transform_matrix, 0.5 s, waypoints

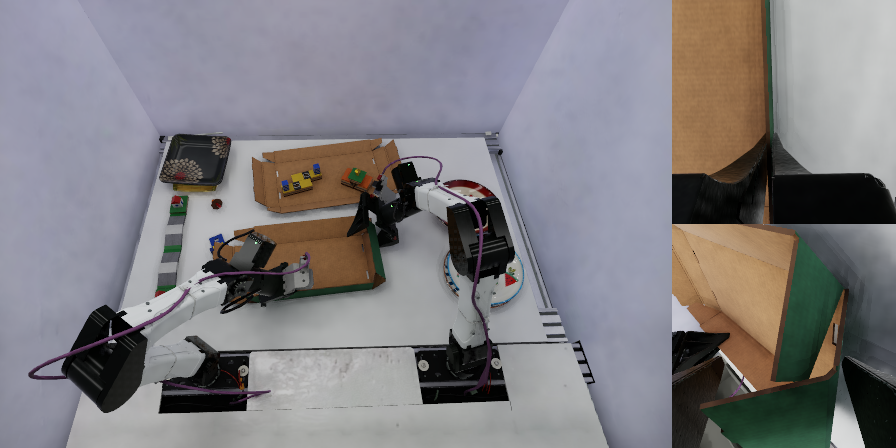R 332 -87 56, -1 74 -67, -6 -67 -74, 92. L 178 114 45, 10 -61 -78, -99 -9 -6, 3. Camera -158 4 953, 51 -2 -86, -3 -100 1
right matrix: 0.998 -0.062 -0.008 0.332 -0.036 -0.674 0.738 -0.087 -0.052 -0.736 -0.675 0.056; gripper: 0.092
left matrix: 0.027 -0.994 0.104 0.178 -0.784 -0.086 -0.615 0.114 0.620 -0.065 -0.782 0.045; gripper: 0.003

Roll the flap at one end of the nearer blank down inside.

right matrix: 1.000 -0.016 0.013 0.334 -0.020 -0.620 0.784 -0.078 -0.004 -0.785 -0.620 0.084
left matrix: -0.018 -0.997 0.069 0.174 -0.780 -0.030 -0.625 0.111 0.626 -0.065 -0.777 0.045; gripper: 0.000
